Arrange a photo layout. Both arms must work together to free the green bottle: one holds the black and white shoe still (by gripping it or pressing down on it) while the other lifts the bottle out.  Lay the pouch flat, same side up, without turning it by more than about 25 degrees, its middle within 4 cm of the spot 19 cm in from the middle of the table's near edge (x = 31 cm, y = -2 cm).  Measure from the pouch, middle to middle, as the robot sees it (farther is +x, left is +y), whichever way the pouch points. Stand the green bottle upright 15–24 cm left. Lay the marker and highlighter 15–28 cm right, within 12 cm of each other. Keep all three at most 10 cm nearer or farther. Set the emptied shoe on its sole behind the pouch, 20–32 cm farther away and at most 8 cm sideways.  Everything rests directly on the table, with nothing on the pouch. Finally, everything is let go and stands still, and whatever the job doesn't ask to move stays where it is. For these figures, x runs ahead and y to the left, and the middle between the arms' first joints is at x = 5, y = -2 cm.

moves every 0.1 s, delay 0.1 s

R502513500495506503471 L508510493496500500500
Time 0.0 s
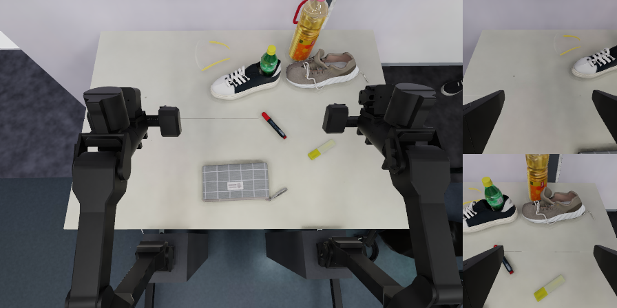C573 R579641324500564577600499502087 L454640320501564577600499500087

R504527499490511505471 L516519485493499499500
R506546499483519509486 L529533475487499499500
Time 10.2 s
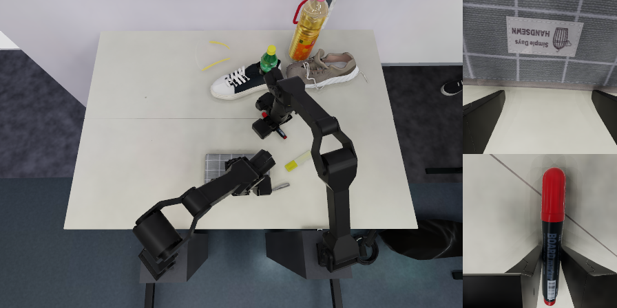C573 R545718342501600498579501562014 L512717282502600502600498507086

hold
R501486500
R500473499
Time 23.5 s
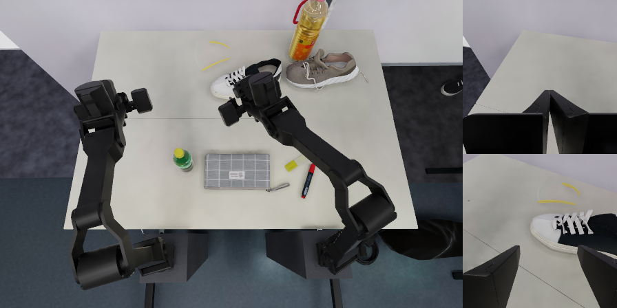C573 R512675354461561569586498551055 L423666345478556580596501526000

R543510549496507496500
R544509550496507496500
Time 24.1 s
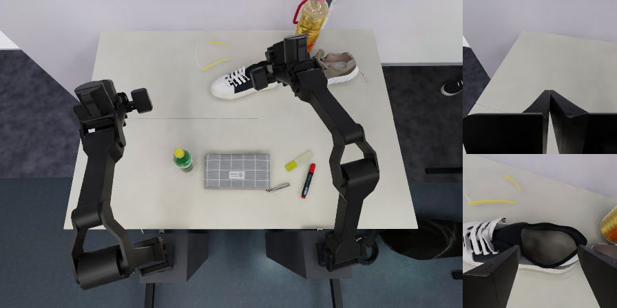C573 R539681383476568569592494538055 L423666345478556580596501526000

R521505524498504498500
R509503511
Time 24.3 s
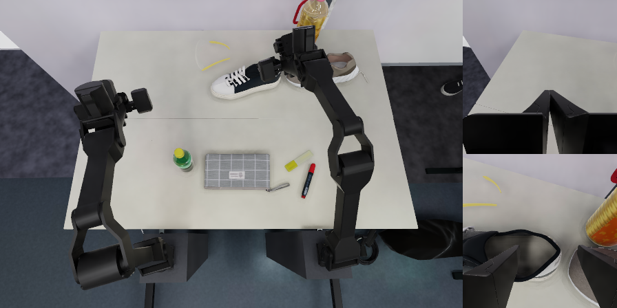C573 R545682390480569569594493534055 L423666345478556580596501526000

R503502504
hold
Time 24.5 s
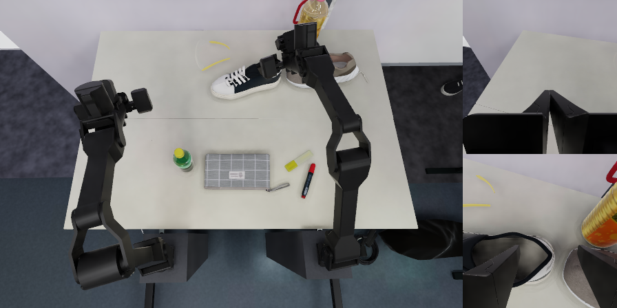C573 R547683391481570569594493533055 L423666345478556580596501526000

R500502500
hold
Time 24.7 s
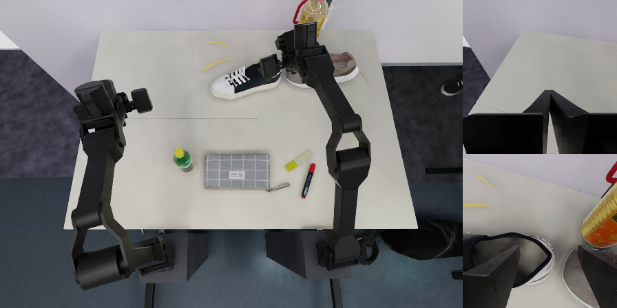C573 R547683391481570569594493533055 L423666345478556580596501526000

hold
R499511504499501501500
R499521510499502501500
R499523510
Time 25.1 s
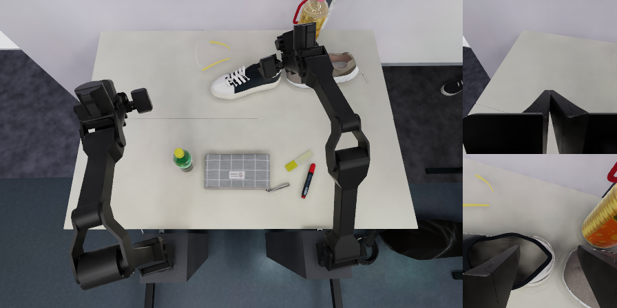C573 R546685393481570569594493533055 L423666345478556580596501526000

R499520508
R499517506
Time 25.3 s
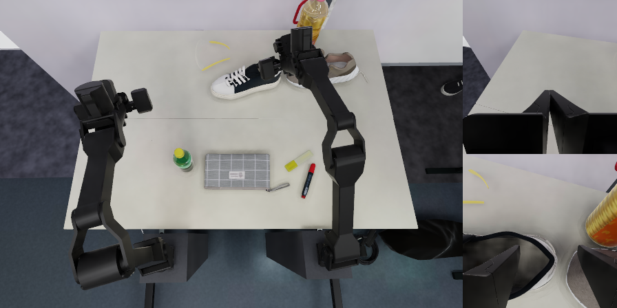C573 R546691395482571568595494532055 L423666345478556580596501526000

R500517505
R500511503500500500460
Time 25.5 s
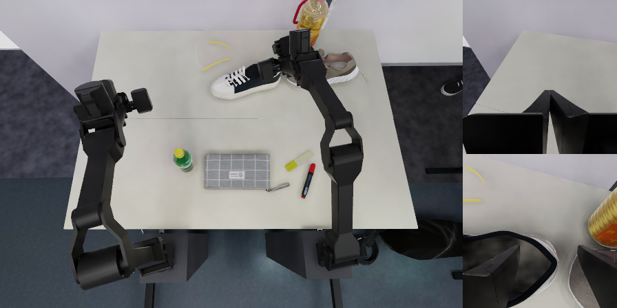C573 R546693395482570568595494532055 L423666345478556580596501526000

R500505501500500500460
R500501500500500500460
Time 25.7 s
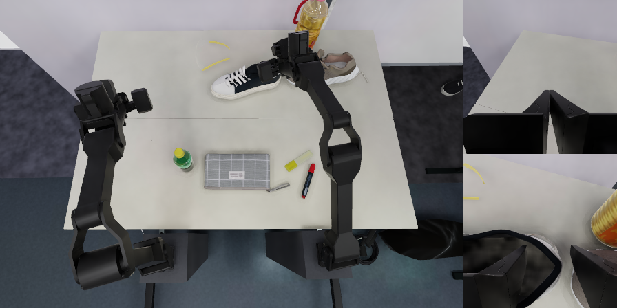C573 R545694396481570569594494533025 L423666345478556580596501526000

R501503500499501499476
R503502500499501499477
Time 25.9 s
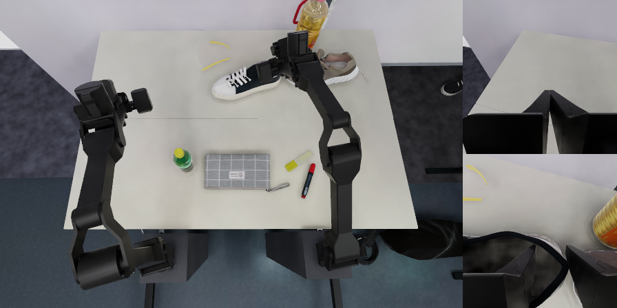C573 R545694396481570569594494533024 L423666345478556580596501526000

R503502500500500500477
R502502500
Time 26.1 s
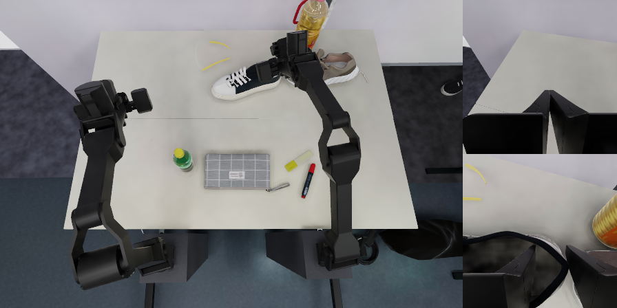C573 R545694396481570568594494532024 L423666345478556580596501526000

R502502500
R502502500
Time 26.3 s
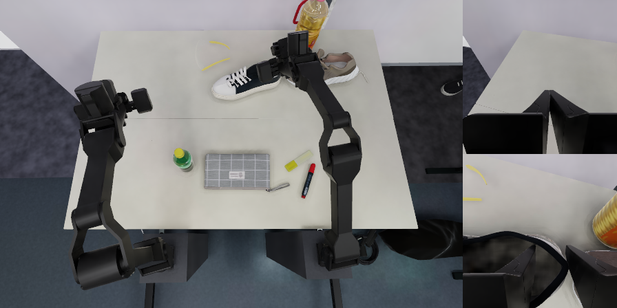C573 R545694396481570569594494533024 L423666345478556580596501526000

R502502500
R502502500
R502502500
R502502500
R502502500
R501502500
R502502500
R501502500
R501502500
R501502500
R502502500
R501502500
R502502500
R501502500
R501502500
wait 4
R501502500
hold
R501489498
R501478495
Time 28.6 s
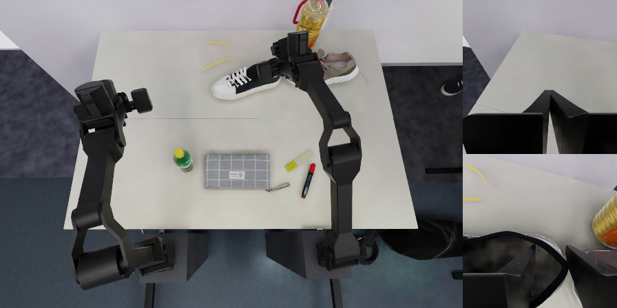C573 R545694396481571568594494532024 L423666345478556580596501526000

R501476483
R500476473501500500480
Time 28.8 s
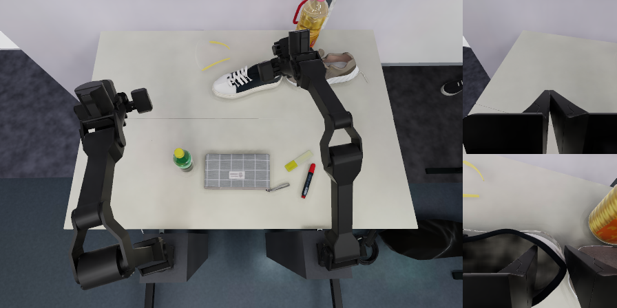C573 R547692394483572567595493532021 L423666345478556580596501526000

R497485467501500501480
R498495465501500501480
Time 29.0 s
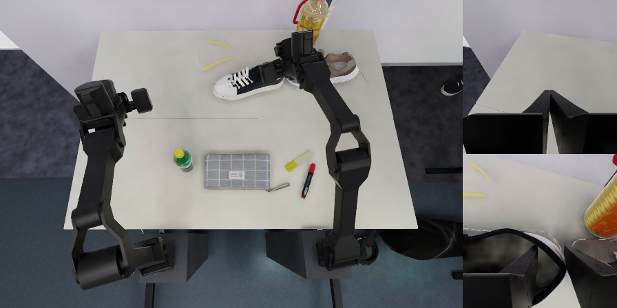C573 R547688386483572567595493531021 L423666345478556580596501526000

R498503476
R497506488
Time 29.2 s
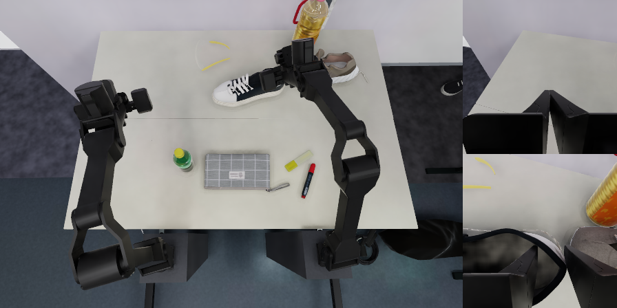C573 R547689381483572567595493531021 L423666345478556580596501526000

R497507497
R498509500
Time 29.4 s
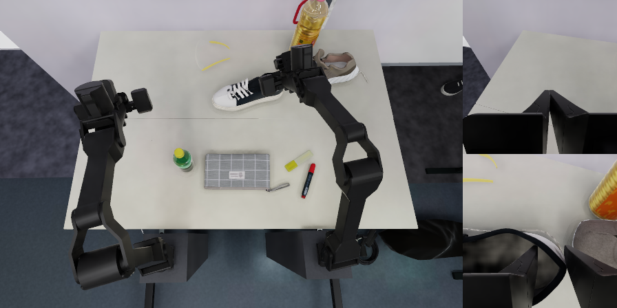C573 R547692379483572567595493531021 L423666345478556580596501526000

R497509501
R497510501
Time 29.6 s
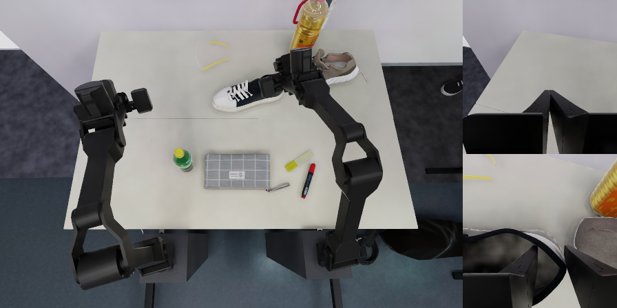C573 R547694379483571568595493531020 L423666345478556580596501526000

R498505500
R498502500
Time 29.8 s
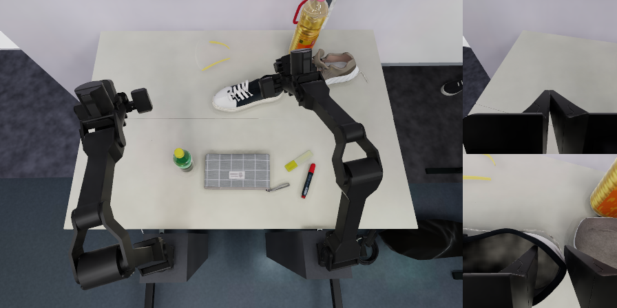C573 R547694380483571569595493531020 L423666345478556580596501526000

R498503500
R497503500
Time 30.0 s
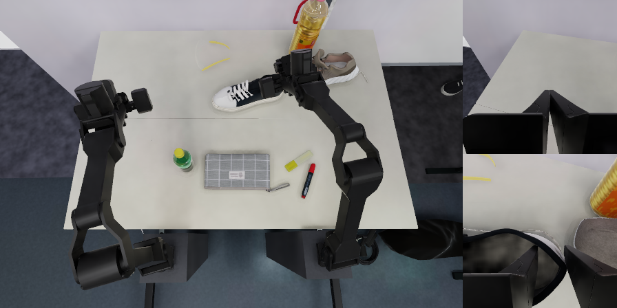C573 R547694380483570569595493531020 L423666345478556580596501526000

R497502500
R497503500
R498503500
R497502500
R497503499
R497502499
R498502500
R498502500
R497502500
R497503499500499500524
R497502500500499500524
R498502500500500500522
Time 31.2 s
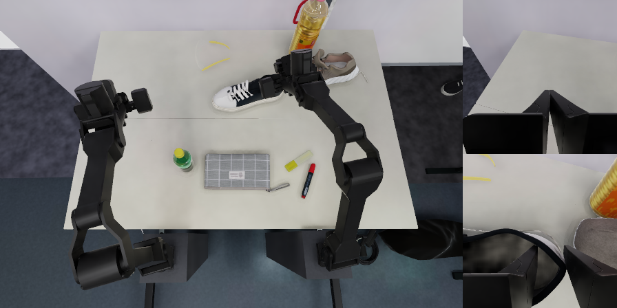C573 R547694380483570569595493531042 L423666345478556580596501526000

R498501499
R498498500
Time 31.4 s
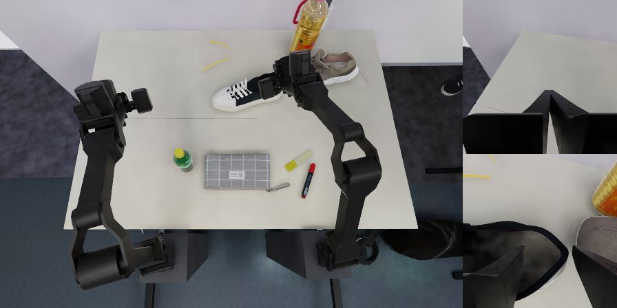C573 R547695380483571569595493531044 L423666345478556580596501526000

hold
R498498500
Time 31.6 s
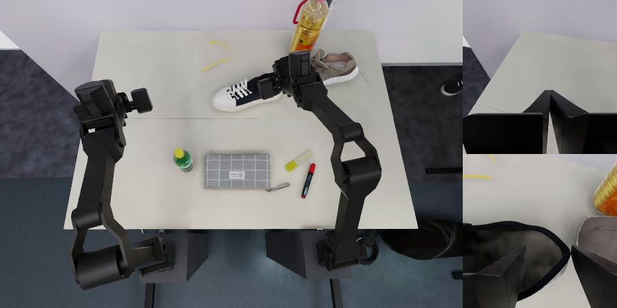C573 R546695380483571569595493531043 L423666345478556580596501526000

R498498500
R499487497
R500476494
R503458490
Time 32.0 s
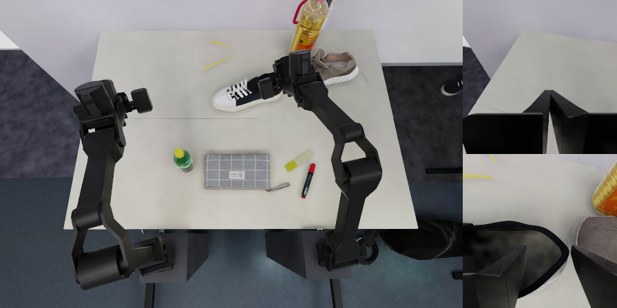C573 R547692379483571568595493531043 L423666345478556580596501526000

R507448487
R521449484502505503500
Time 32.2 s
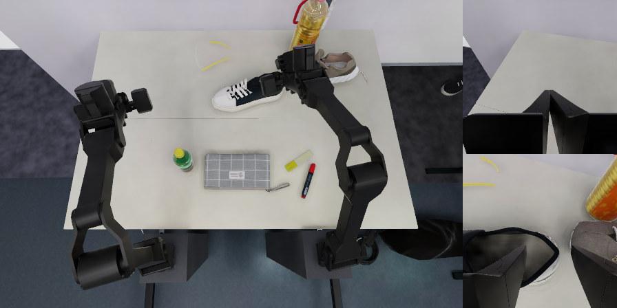C573 R548685377483571569595493531043 L423666345478556580596501526000

R534456482505511505500
R542465482505514506500
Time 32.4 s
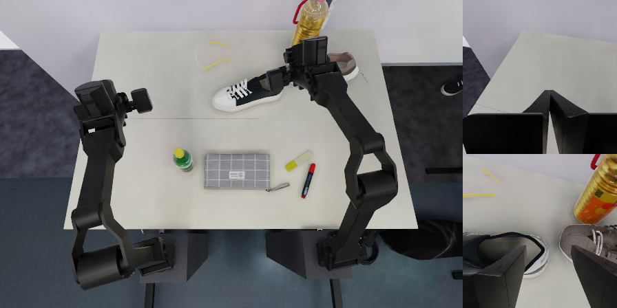C573 R555673373486568572597495524043 L423666345478556580596501526000

R540469483505513506500
R530476487504509504500
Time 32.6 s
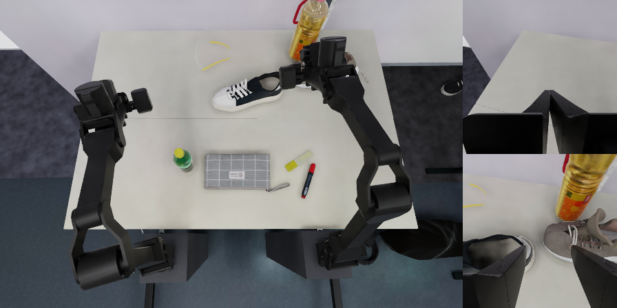C573 R562668371490566575599497516043 L423666345478556580596501526000

R521483491503506503500
R508491496502503502500
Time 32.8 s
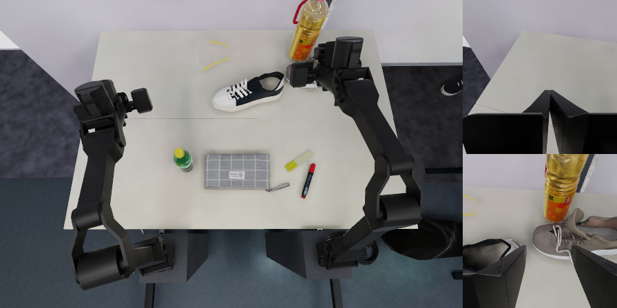C573 R568663369493564577600499510043 L423666345478556580596501526000

R501497498
R498499499
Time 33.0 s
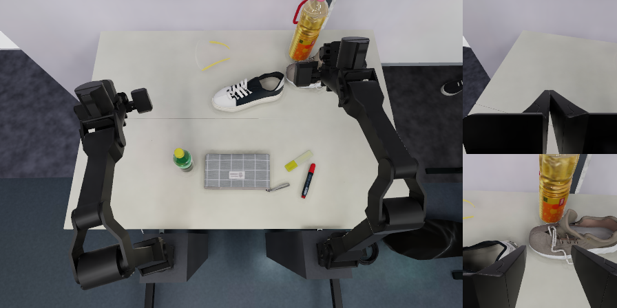C573 R569662368494563578600500507043 L423666345478556580596501526000

R498498499
R498498500
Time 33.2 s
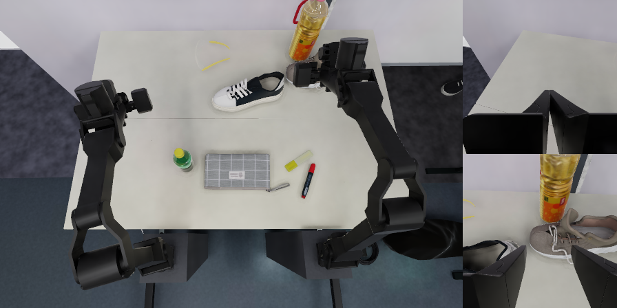C573 R569662368494563578600500507043 L423666345478556580596501526000

R498498500
R498498500
R498499500
R498499500
R498498500
R498498500
R498499499
R498498500
R498499499
R499498500
R498499499
R498497500
R498498500
R499498500
R498498500
R498499499
R499498500
hold
R498498500
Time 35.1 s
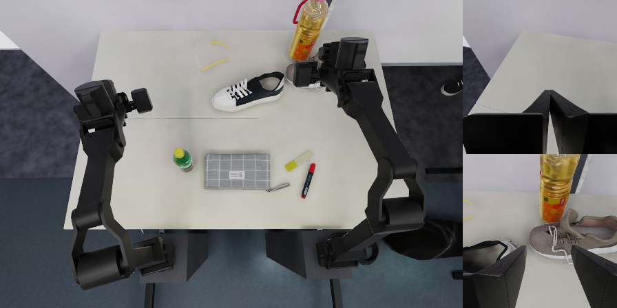C573 R569662368494563578600500507043 L423666345478556580596501526000

R498499499
R498499499
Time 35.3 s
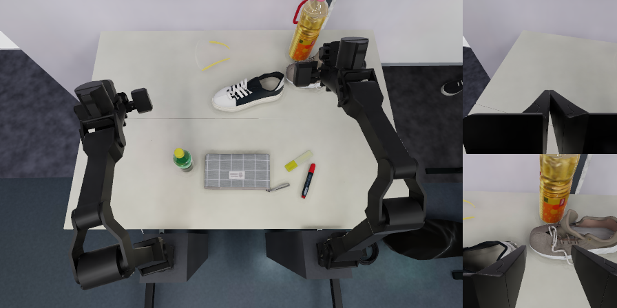C573 R569662368494563578600500507043 L423666345478556580596501526000

R498499500
R498498500
